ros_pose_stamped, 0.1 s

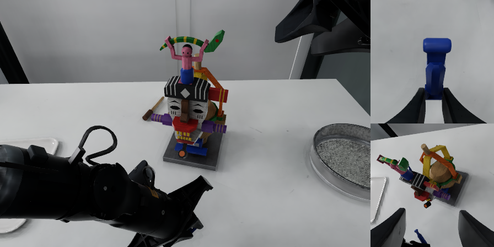R 295 -164 352, 62 43 -66, 18 -90 -40, 50. L 217 -27 54, 24 -50 -83, 42 -72 56, 16. Camera -2 -21 470, 76 1 -65, 0 -100 -1
right_pose: {position: {x: 0.2949, y: -0.1636, z: 0.3522}, orientation: {x: -0.910, y: -0.015, z: -0.345, w: 0.228}}
right_gripper: {position: 0.0502}
left_pose: {position: {x: 0.2167, y: -0.0267, z: 0.0538}, orientation: {x: 0.924, y: 0.245, z: 0.055, w: 0.287}}
left_gripper: {position: 0.0163}

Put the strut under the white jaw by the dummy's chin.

right_pose: {position: {x: 0.2948, y: -0.1636, z: 0.3521}, orientation: {x: -0.910, y: -0.015, z: -0.345, w: 0.227}}
right_gripper: {position: 0.0501}
left_pose: {position: {x: 0.2279, y: -0.0336, z: 0.0647}, orientation: {x: 0.918, y: 0.192, z: 0.152, w: 0.313}}
left_gripper: {position: 0.0000}
